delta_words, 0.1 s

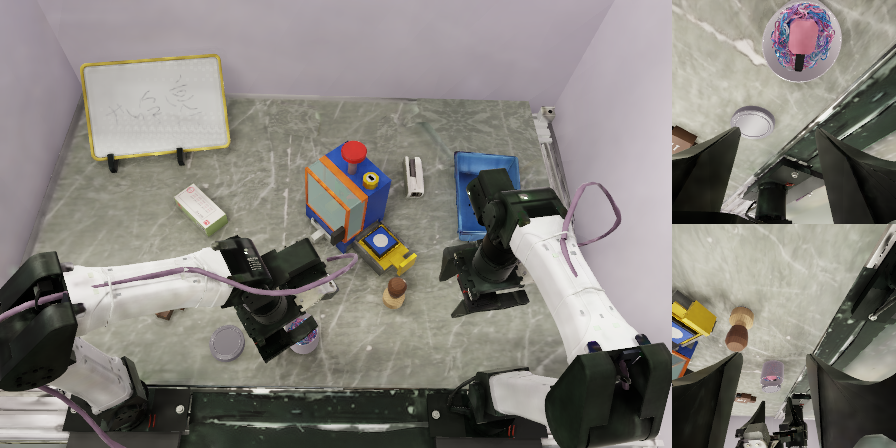R 233 791 343, 2 100 -2, 20 -2 -98, 63. L -94 856 296, 14 99 10, 54 1 -84, 76. Camera 938, 3 86 52, 100 -4 0

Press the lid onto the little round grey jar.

R right 0 tipaway 0 open 1 L left 36 down 5 away 1 ccw 3 open 1
